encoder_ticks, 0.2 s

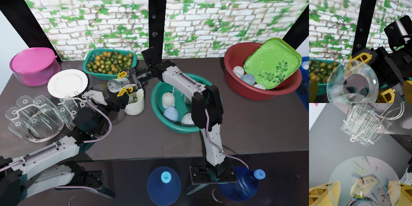R joints 33 122 110 -31 -61 104, 363 98 244, -18 93 -33, -76 -34 -56, 53. L joints -41 60 26 42 -20 -9, 303 123 292, 93 -35 14, -37 -91 19, 93. Camera -147 -27 854, 55 -3 -84, -4 -100 0
2421,3438,3300,1695,1356,3235,53,1584,2726,2339,2527,1819,1950,93

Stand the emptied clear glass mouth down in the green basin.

2412,3445,3284,1684,1352,3235,12,1596,2774,2338,2569,1831,1947,94
